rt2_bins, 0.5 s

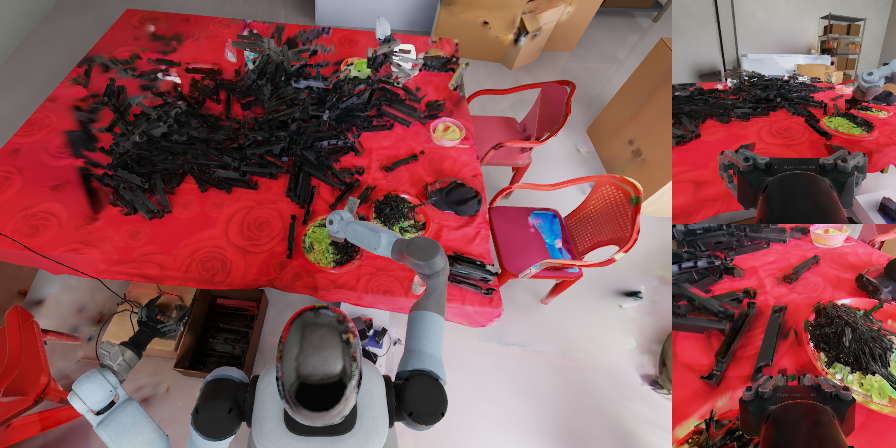R 749 -145 35, 63 -31 -72, -44 -90 1, 13. L 298 447 213, 89 -37 -27, -38 -92 0, 104. Camera -90 -8 1246, 55 -2 -84, 0 -100 3

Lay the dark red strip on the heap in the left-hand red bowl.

0 128 128 128 128 128 128 220 128 128 128 128 128 128 0
